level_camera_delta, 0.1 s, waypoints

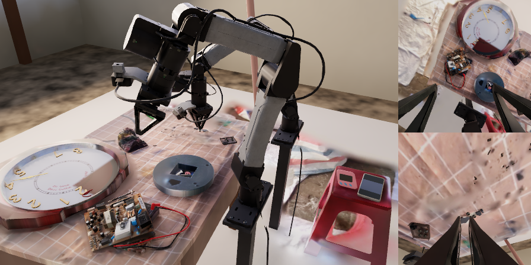R -3 608 1123, 0 100 0, -50 0 87, 17. L -131 348 676, -46 89 0, -2 -2 100, 98. Camera 644, 0 50 87, 100 1 0

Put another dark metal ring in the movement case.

R499503504500502500499 L500500500
